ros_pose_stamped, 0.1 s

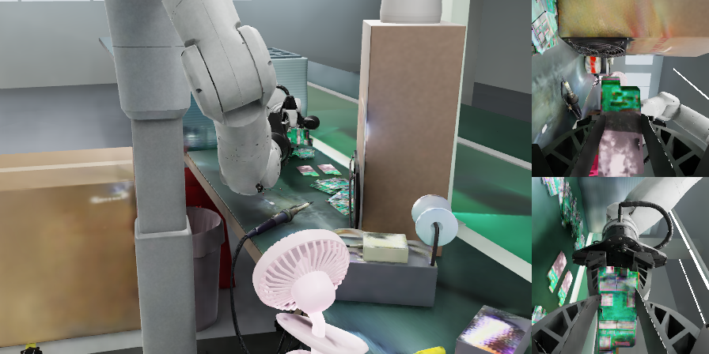R 270 66 134, 49 87 -1, 1 1 100, 38. L 293 70 133, -13 -99 -1, 1 -1 100, 38. Camera -35 -1157 450, 20 93 -31, 98 -21 0
right_pose: {position: {x: 0.2700, y: 0.0658, z: 0.1335}, orientation: {x: 0.183, y: 0.687, z: 0.680, w: 0.179}}
right_gripper: {position: 0.0377}
left_pose: {position: {x: 0.2925, y: 0.0704, z: 0.1332}, orientation: {x: 0.709, y: -0.043, z: -0.052, w: 0.702}}
left_gripper: {position: 0.0379}

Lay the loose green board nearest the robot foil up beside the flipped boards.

right_pose: {position: {x: 0.2701, y: 0.0657, z: 0.1332}, orientation: {x: 0.183, y: 0.687, z: 0.680, w: 0.179}}
right_gripper: {position: 0.0505}
left_pose: {position: {x: 0.2925, y: 0.0704, z: 0.1332}, orientation: {x: 0.708, y: -0.042, z: -0.052, w: 0.703}}
left_gripper: {position: 0.0292}
